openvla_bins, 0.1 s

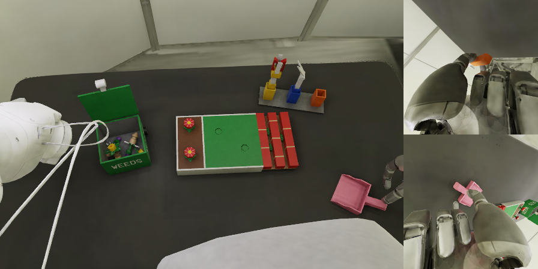R 439 137 713, -16 72 68, -51 53 -68, 37, tips -52 -67 199, -48 -112 199, -28 -73 100, -8 -77 94, 10 -85 84. L -420 -22 735, -8 3 100, -97 21 -9, 16, tips -46 80 192, -46 105 190, -28 77 99, -7 79 94, 11 86 83. Camera 766, 0 -45 -89

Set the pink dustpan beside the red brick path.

128 130 130 128 128 128 106 128 128 128 128 128 128 128 128 128 128 128 128 128 128 128 128 128 128 128 128 128 0 128 128 128 128 128 128 128 128 128 128 128 128 128 128 128
